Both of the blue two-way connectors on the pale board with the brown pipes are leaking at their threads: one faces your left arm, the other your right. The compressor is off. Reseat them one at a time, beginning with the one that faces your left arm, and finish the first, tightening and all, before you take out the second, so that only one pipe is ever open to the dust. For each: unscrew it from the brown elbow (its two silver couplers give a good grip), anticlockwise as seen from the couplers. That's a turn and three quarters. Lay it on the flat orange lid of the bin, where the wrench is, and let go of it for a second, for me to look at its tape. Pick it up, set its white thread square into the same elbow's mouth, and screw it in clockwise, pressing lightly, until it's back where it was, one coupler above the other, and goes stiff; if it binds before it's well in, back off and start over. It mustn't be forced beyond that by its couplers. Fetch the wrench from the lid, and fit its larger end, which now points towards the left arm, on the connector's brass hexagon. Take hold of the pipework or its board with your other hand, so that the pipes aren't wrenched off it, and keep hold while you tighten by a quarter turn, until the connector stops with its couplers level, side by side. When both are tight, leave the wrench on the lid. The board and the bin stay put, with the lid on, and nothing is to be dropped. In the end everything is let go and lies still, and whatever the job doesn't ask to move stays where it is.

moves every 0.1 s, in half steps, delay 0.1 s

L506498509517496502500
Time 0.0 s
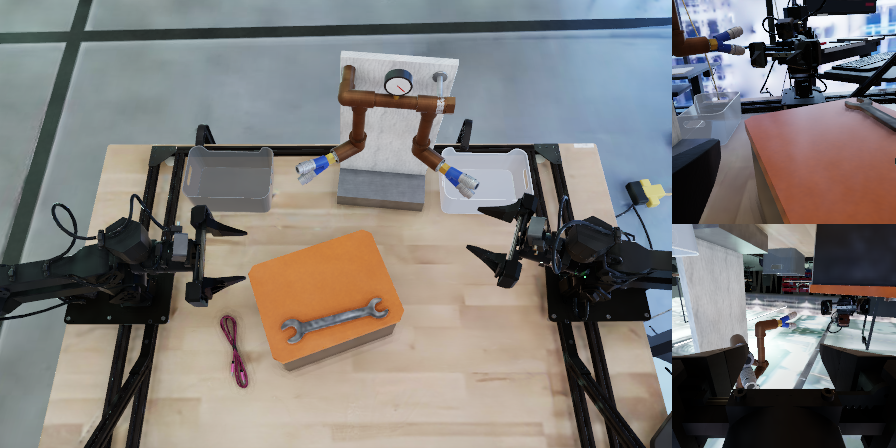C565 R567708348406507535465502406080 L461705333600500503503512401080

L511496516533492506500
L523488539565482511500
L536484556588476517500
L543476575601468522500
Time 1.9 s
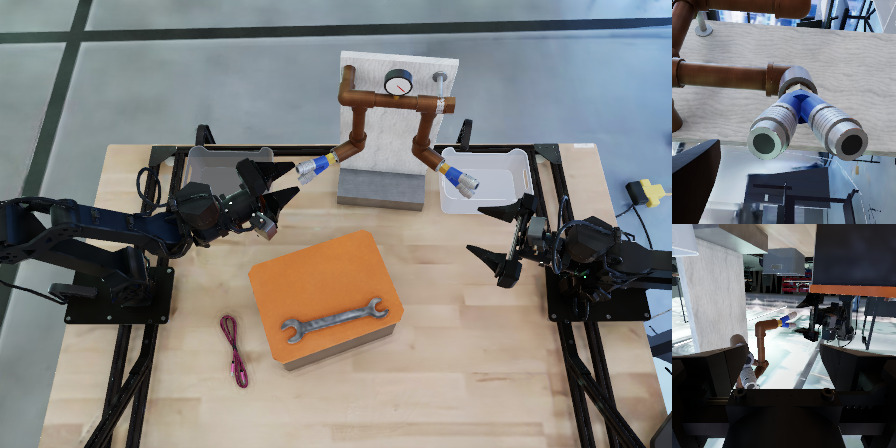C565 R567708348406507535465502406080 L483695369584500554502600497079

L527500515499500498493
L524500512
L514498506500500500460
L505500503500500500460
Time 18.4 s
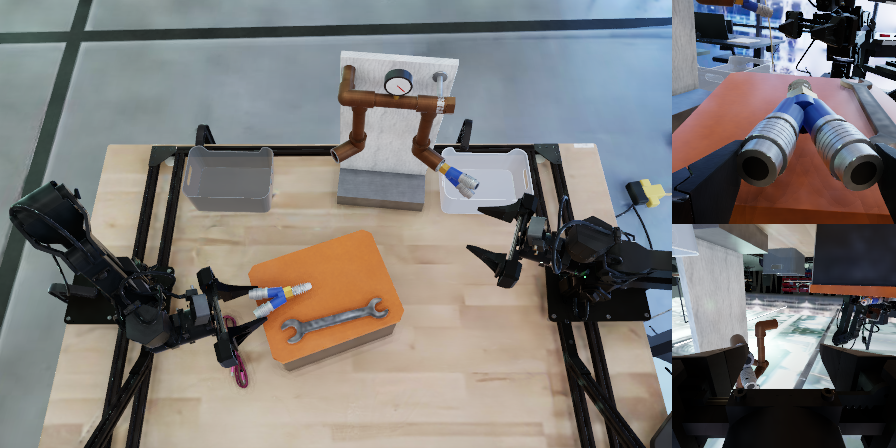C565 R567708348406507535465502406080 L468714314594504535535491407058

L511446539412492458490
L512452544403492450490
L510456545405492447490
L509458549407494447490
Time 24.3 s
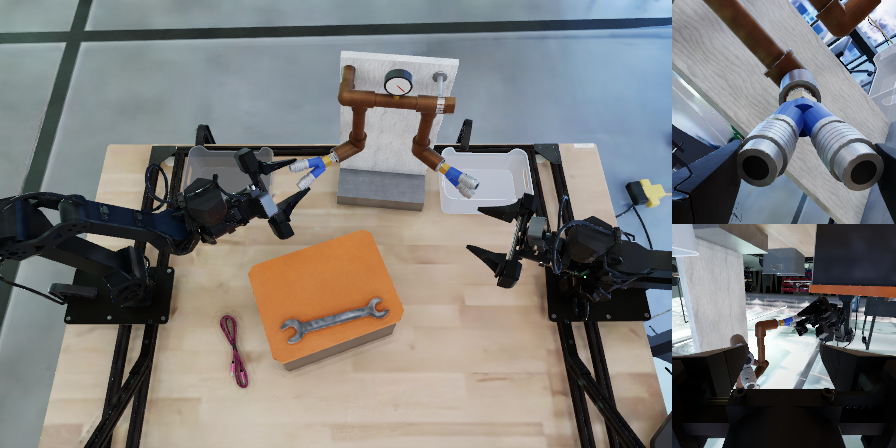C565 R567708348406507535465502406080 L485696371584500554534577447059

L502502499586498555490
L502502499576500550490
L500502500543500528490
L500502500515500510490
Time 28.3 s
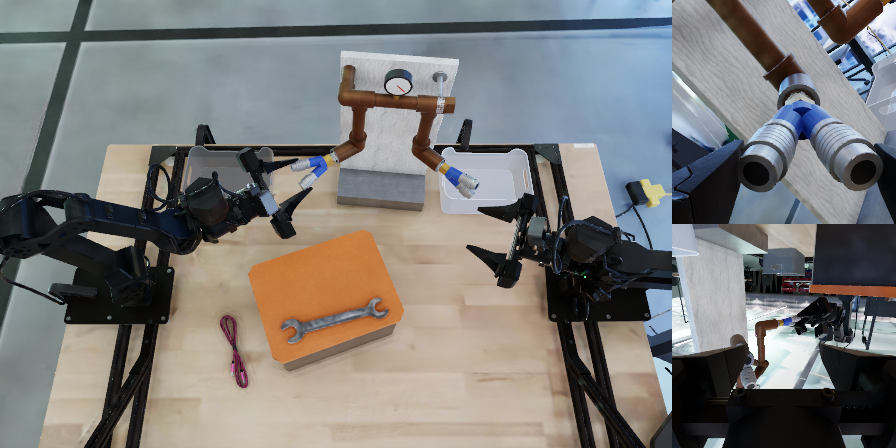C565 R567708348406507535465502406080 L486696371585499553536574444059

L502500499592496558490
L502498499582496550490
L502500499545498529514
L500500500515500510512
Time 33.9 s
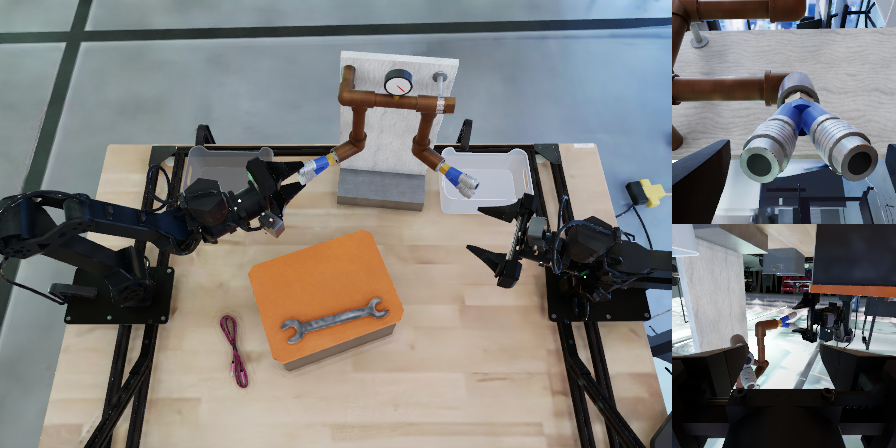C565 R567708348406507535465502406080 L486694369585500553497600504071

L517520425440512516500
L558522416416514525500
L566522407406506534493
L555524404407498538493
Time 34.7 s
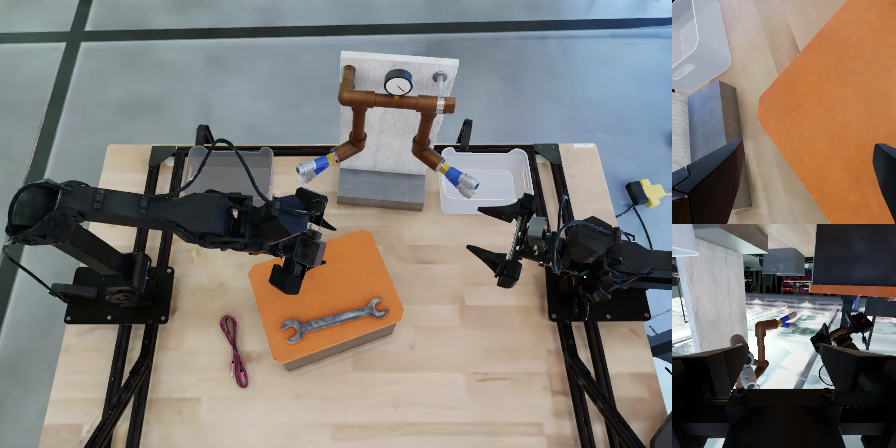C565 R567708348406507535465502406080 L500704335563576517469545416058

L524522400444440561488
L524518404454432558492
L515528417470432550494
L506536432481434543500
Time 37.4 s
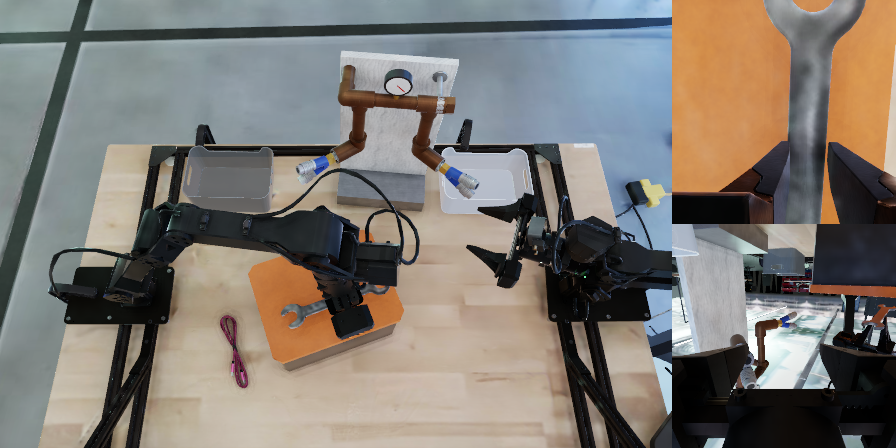C565 R567708348406507535465502406080 L505707316520598500534493406018

L497420602496472449490
L494418601502472446490
L493416602504472445490
R501494512498508499500 L491416602507472444490
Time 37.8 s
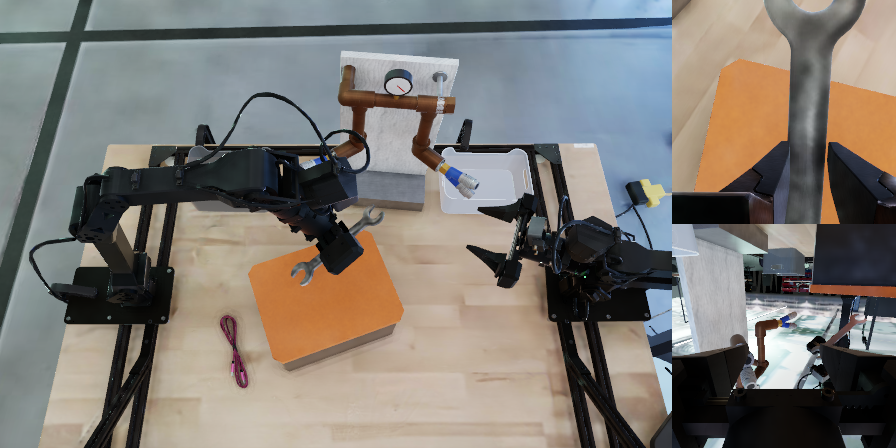C565 R567708348406507535465502406080 L504691337553585506547477415018

R505486526495516495500 L491414602511474443490
R500454554493532496486 L486412599516476444490
R494426576491544498486 L483410598520476443490
R476402577497540505481 L476414602526476443490
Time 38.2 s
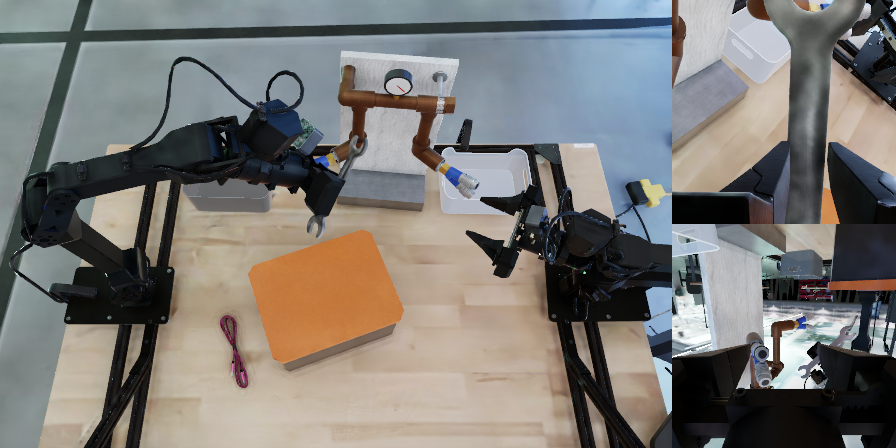C565 R567700358415511552447499415067 L502673360580553526550463422018

R460394565505528511489 L470420604532478443490
R443396557510520514488 L460440604540478450490
R437400559511518516493 L455458601546478454490
R435430559508512512500 L460494575542480466490
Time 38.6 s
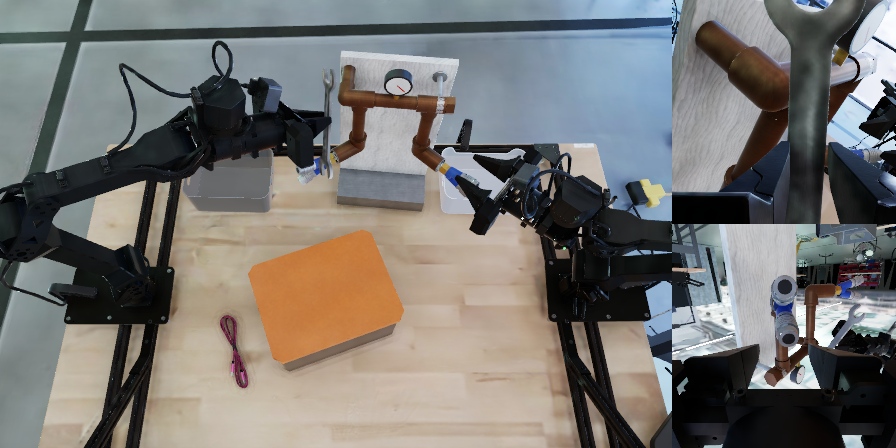C565 R558683369424504565435498424053 L497662379587518546549464421018

R437460559504506507500 L468520548539484475490
R455482541 L486526518522492488490
R474494526 L499520502507496496490
R488498509 L503502495
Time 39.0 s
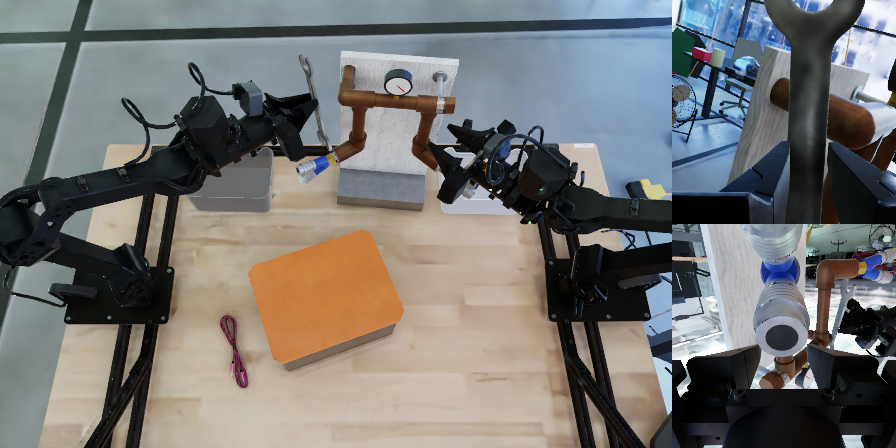C565 R547676379427500568432497427051 L493665388584495555552474418018

R497498505
L498496501
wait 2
R486498510 L499500498
R473496522 L501504498
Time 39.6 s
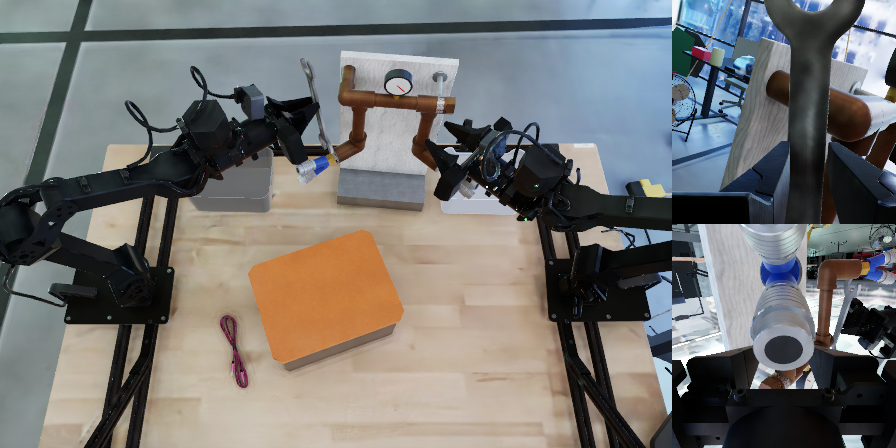C565 R546676380427500568432498427051 L493666387583494555552474419018

R472494526501500502489 L501512496501502502490
R476494525501500502489 L502516491
R485498514501500502493 L504520491
R495498505 L506520490
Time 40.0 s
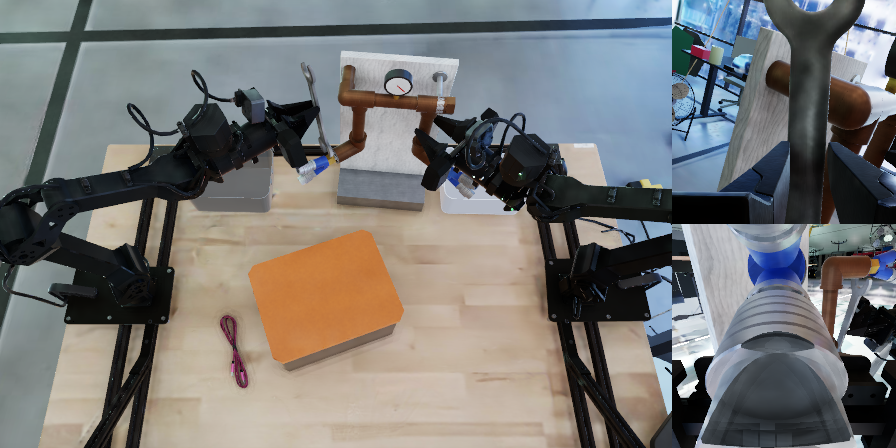C565 R541675385427499568432497427041 L493668386584494554551474418018

L504518493
L506520492
L504518493
L503512495
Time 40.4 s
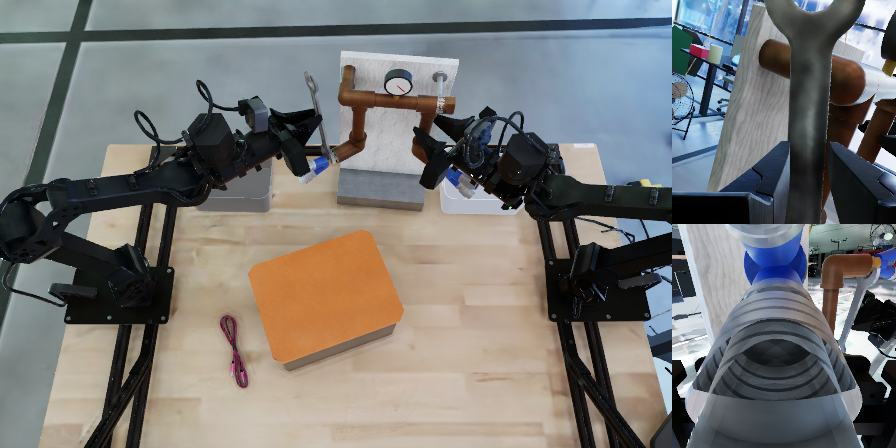C565 R540675385427499568432497427040 L494671384584494554551474418018

R500502500499500498460 L501506498
R500502500500500500460
R500500500500500500473
R500500500500500500478
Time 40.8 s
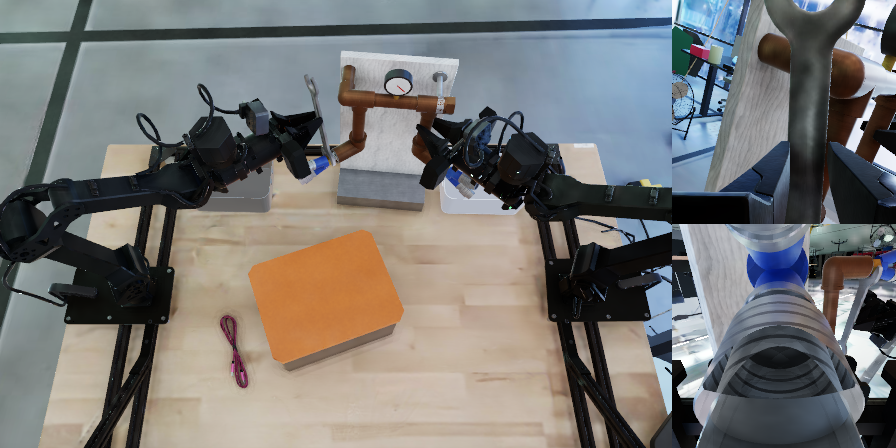C565 R541676385427499568432498427023 L494672384584494554551474418018

R500498500500500500478
R500500500500500500478
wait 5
L503498495506500507490
L508494490513500509490
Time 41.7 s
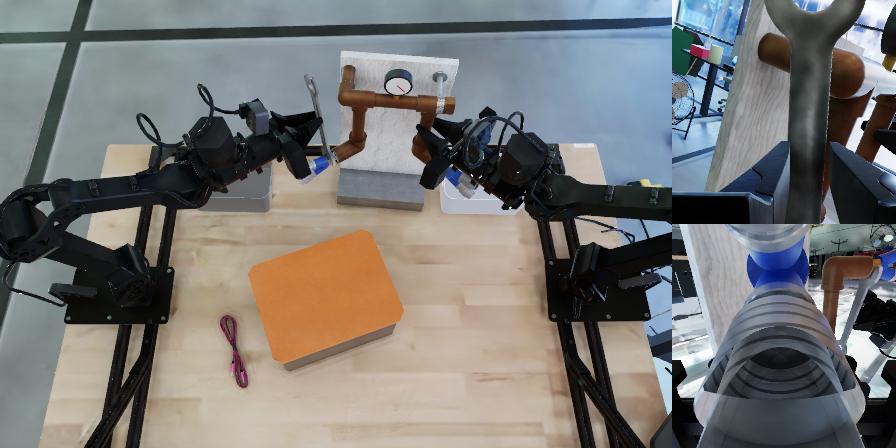C565 R541676385427499568432498427023 L494672384584494554552475418018

L516492475528498517490
L523494465540498524490
L528496457548498530490
L530502457548498532490
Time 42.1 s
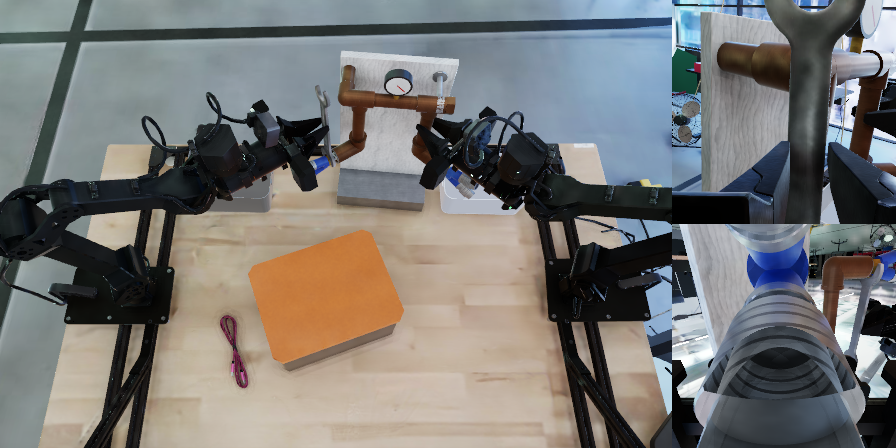C565 R541676385427499568432498427023 L498671379584495553553500415018

L530506457548498532490
L528512459548498532490
L527520462550498532490
L527524462550498532490
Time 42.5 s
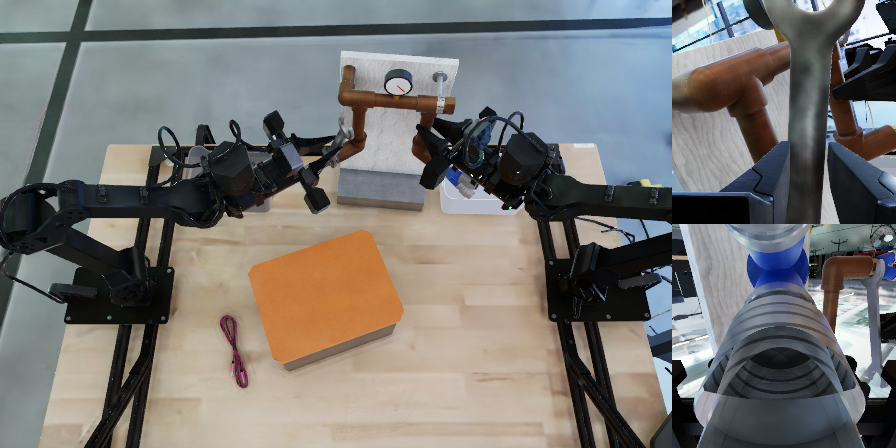C565 R541676385427499568432498427023 L504672369586496551548544424018

L525530464550498532490
L524534466550498532490
L521538469550498532490
L519540472550498532490
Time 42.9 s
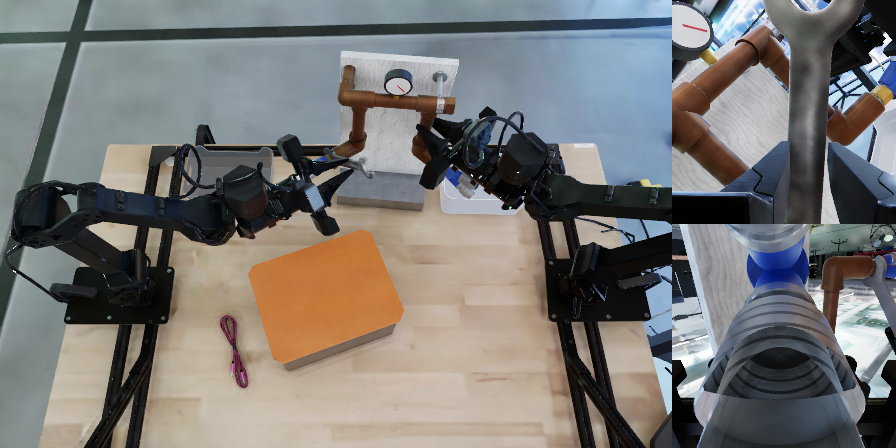C565 R541676385427499568432498427023 L509678362587497550534577446018

L516544477548496532490
L516546481548496532490
L511546487547498529490
L508546490545498527490
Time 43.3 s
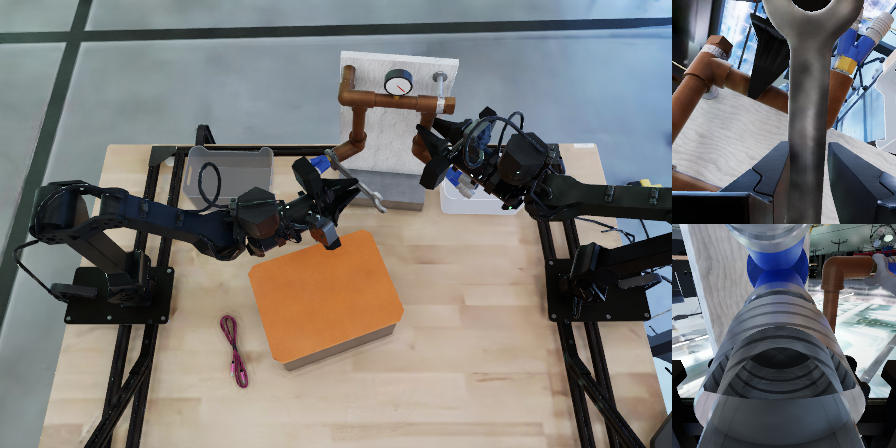C565 R541676385427499568432498427023 L511685358587499550517594472018

L505538495535498523490
L503530497528498519490
L501518498518500512490
L500514500512500507490
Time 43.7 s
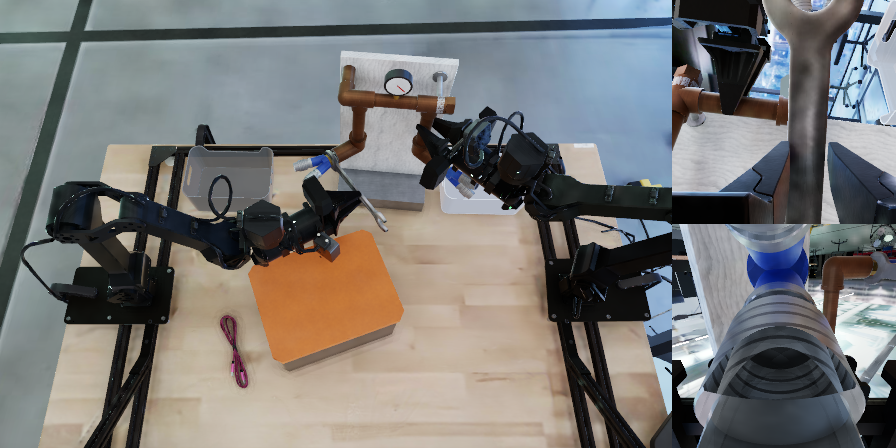C565 R541676385427499568432498427023 L512692356587500549504600494018

L501506502505500505490
hold
L501490502488500495490
L499476502477500485490
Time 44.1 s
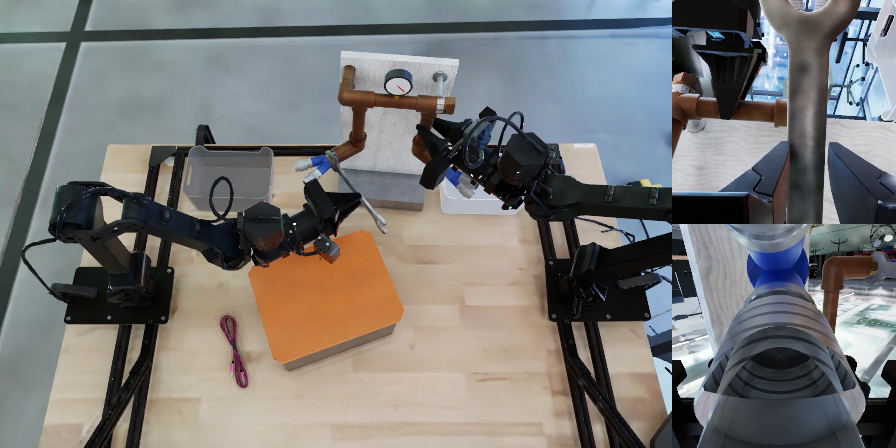C565 R541676385427499568432498427023 L513692356587500549502600497018

L500480500482500488490
L500494500495500495490
hold
hold
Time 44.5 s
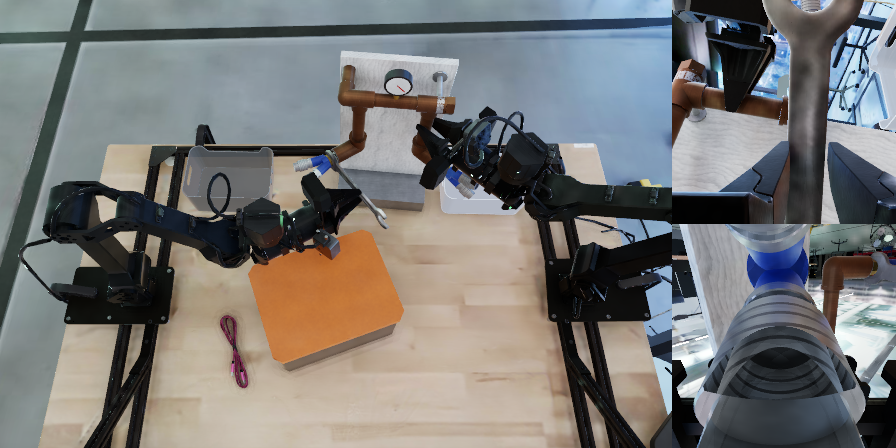C565 R541676385427499568432498427023 L512690356587500549507599488018

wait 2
L503496495
L507492488
L525486462492500502490
L539480439487502506490
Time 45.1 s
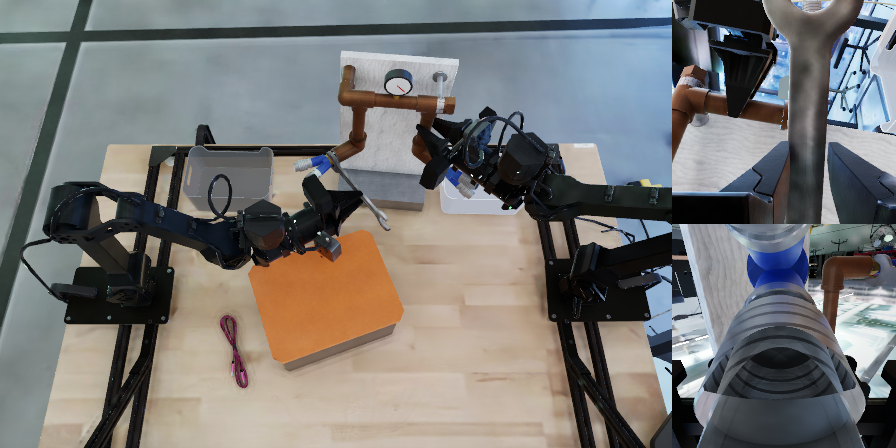C565 R541676385427499568432498427023 L514689354587500549507599488018

R500500500500500500528 L540504421453504525490
R500500500500500500528 L534532414420506543490
R510500491500500500526 L506552409405496555490
R518502483500500500507 L485554407406488557490
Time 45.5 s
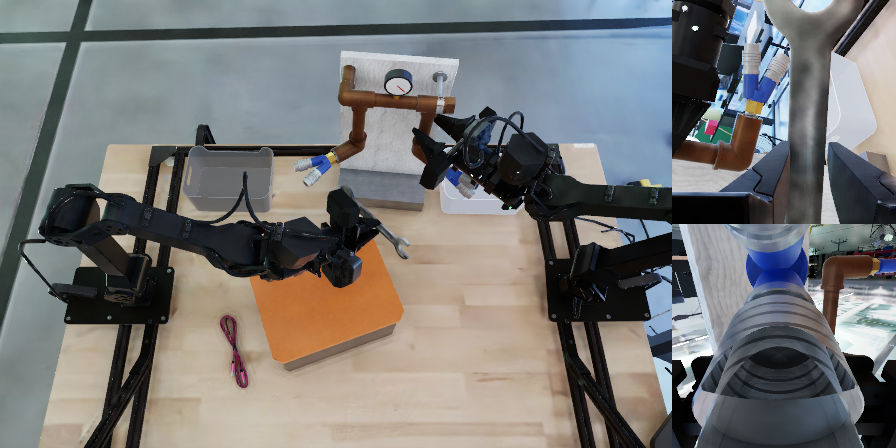C565 R541675385427499568432497427048 L520692339584536542487587452018

R546506456493502506509 L466556408411474560490
R571512435487502512508 L459558412413462561490
R580528430463506533513 L459552420423448560490
R581542439445508548509 L459550424431438560490
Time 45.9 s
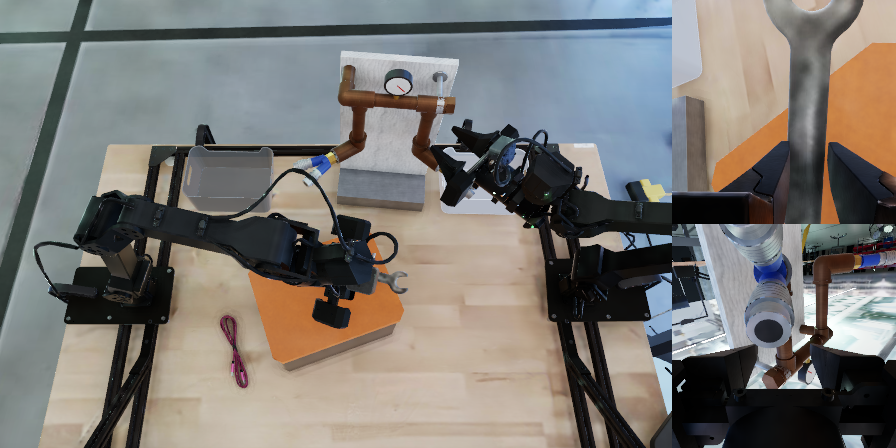C565 R551677375427499569432487428060 L514703321551584519479534408018

R573556449430508563512 L459552434445432557490
R566560455428506570508 L459556443455428554490
R552560461427500574507 L474554466475452536490
R541554462427496576500 L488550485490478517490
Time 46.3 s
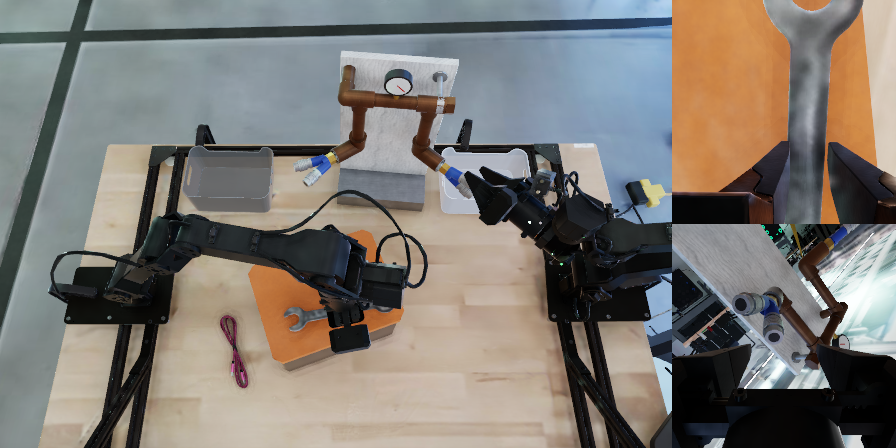C565 R565687364432500573448430451074 L506713309511599501519499402018

R519544470429490573500 L497534497497496505490
R502538479431488573500 L498518501
R491520496456492545500 L500506500500500500522
R488510508482496517500 L500500500500500500522
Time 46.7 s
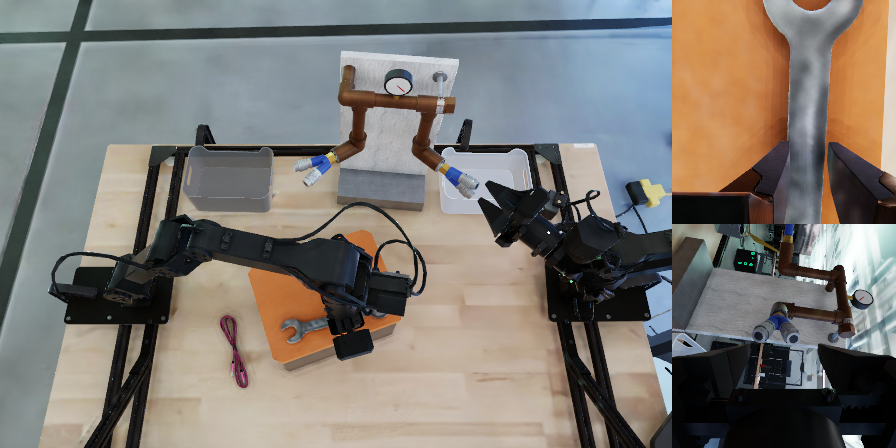C565 R569696359428498569499400495076 L505719307507600499525497403020

R490502509 L500500500500500500518
R496502501
hold
hold
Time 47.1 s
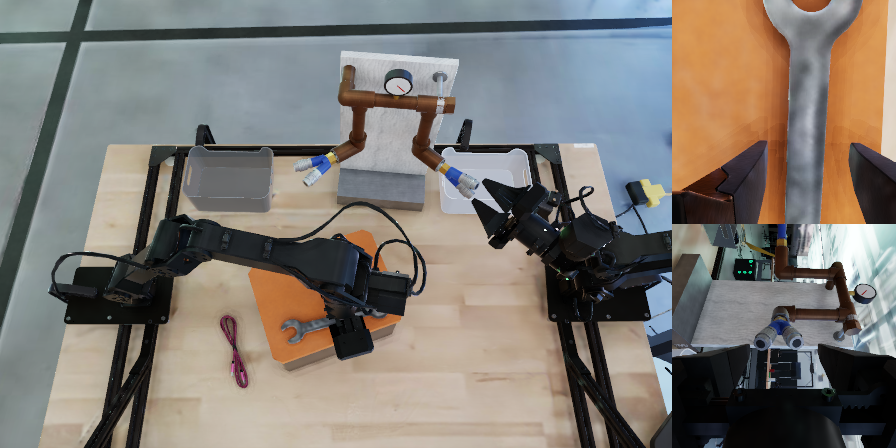C565 R567696360427498569499400496076 L505719307507600499525497403037

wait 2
L501486502
L501472502
L502448539489496484500
L502436576482492472500
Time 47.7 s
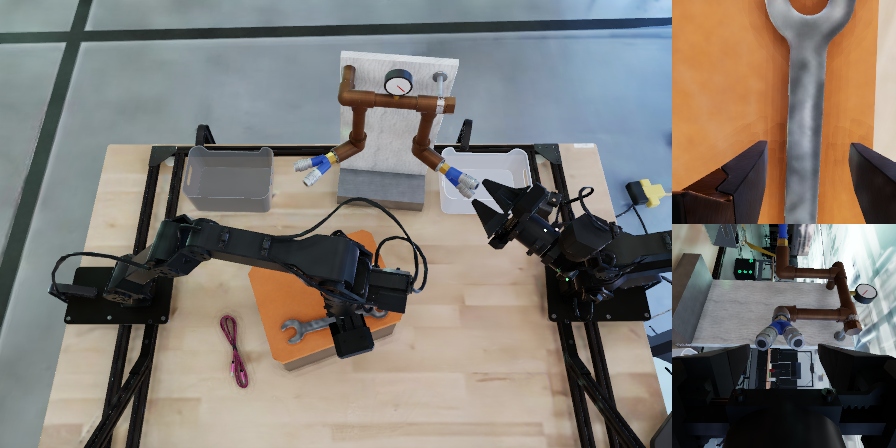C565 R567696360427498569499400496076 L504715309508600498525496403037

L504434605481490460500
L500438612483490453500
L497442617492488446505
L497440619499488444505
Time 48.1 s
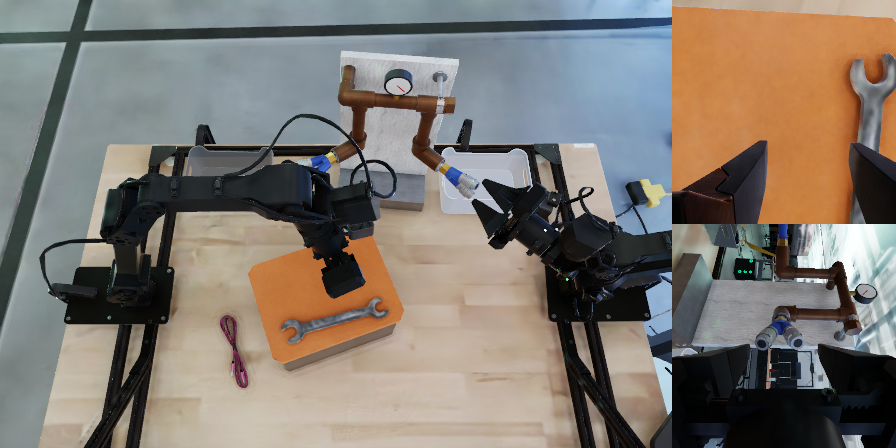C565 R567696360427498569499400496076 L505703329537592488528476407038

L494440616509490444506
L492438616515490442500
L490436617525490439505
L489438619531490440500
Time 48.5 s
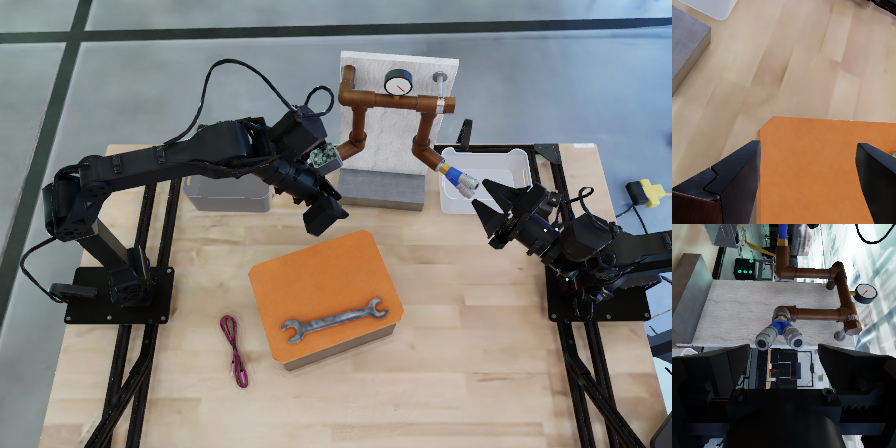C565 R567696360427498569499400496076 L504691353571570498525472407044

L482438617541492439505
L477438614548492441500
L493450597547492452500
L512462582543492459500
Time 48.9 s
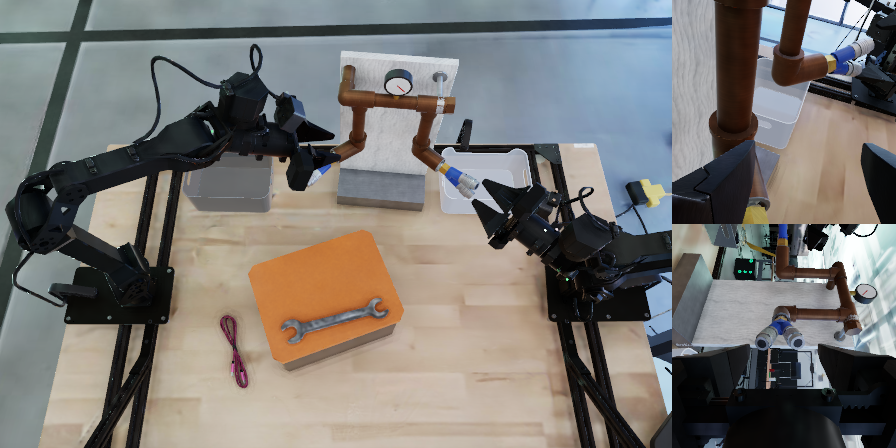C565 R567696360427498569499400496076 L502679377593533517522489403049

L523484546525496479500
L522500521511500493500
L513502503
L504502501
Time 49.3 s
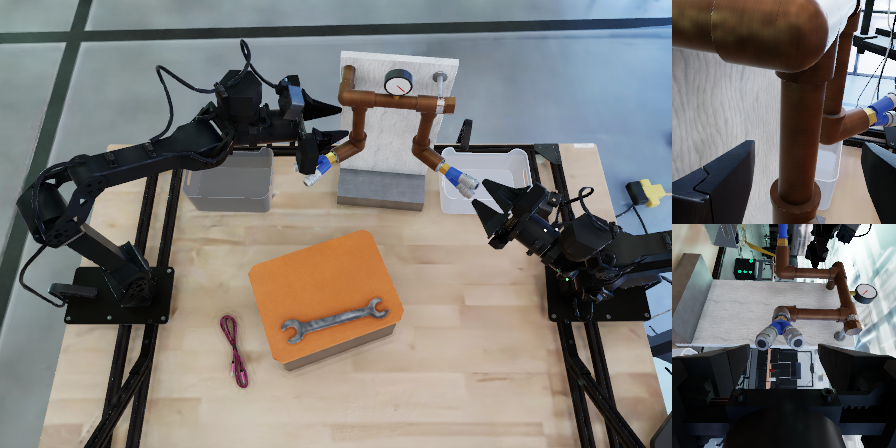C565 R567696360427498569499400496076 L506676385596517523523501403049

hold
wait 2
R490502509500500500495
R480502518500500500495
R477502521
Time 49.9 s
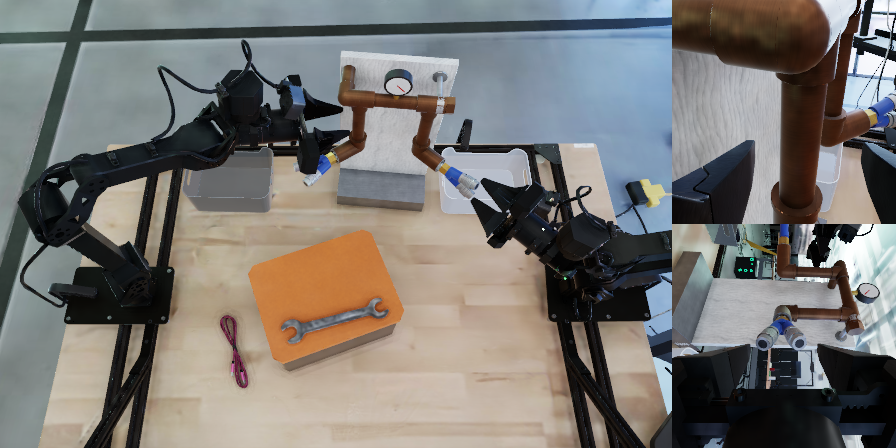C565 R566697361428498569498400496073 L506676385596517523523501403049

R480502518
R488502509500500500460
R495500504499500498460
R498500501499500498460
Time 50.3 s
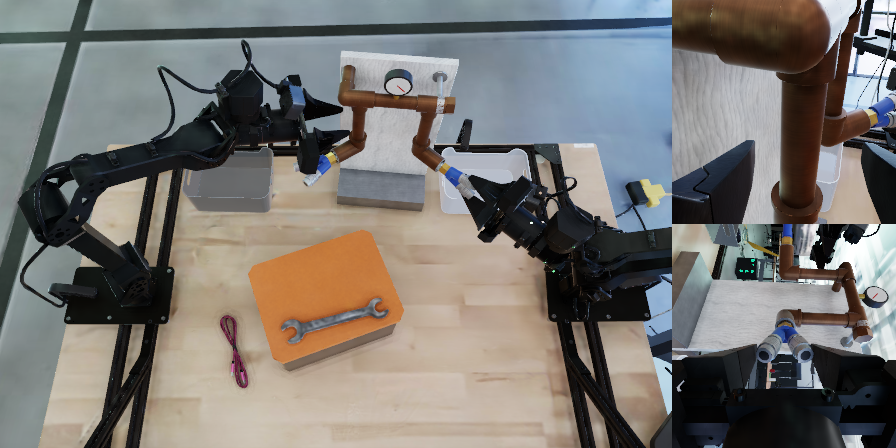C565 R563698364427499569497400496059 L506676385596517523523501403049

R500502500500498500460
R500502500500500500460
R500502500500500500460
R500500500519500480490
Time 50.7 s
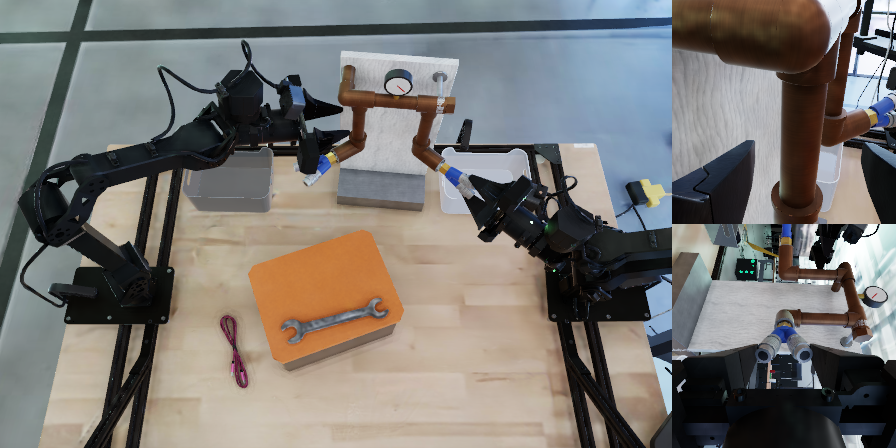C565 R563697364427499569498400496058 L506676385596517523523501403049

R500500500541500462490
R499502498573502432490
R502502499592502413490
R502500499604502403490
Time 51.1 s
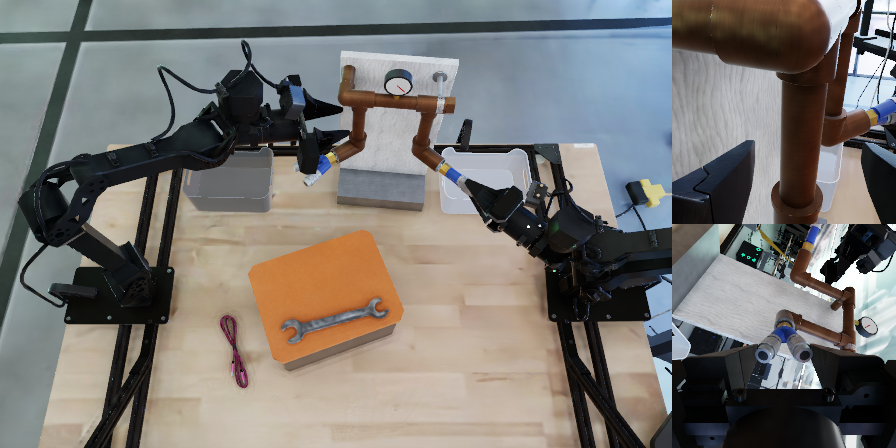C565 R563697364427499568466414462058 L506676385596517523523501403049

R502502499602502404490
R502502499603502406490
R502498499603502406490
R502502499604502403490
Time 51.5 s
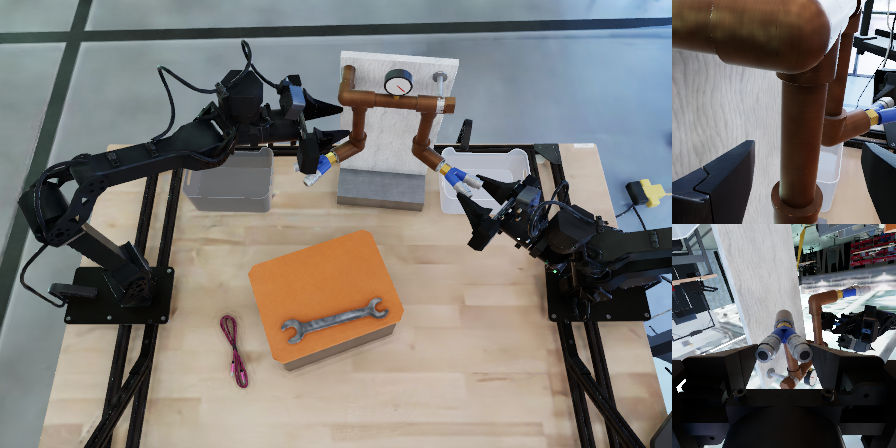C565 R563695364427499568432495427058 L506676385596517523523501403049

R501500498602502404490
R501502498602502404490
R501502498602502404490
R502502499594502412490
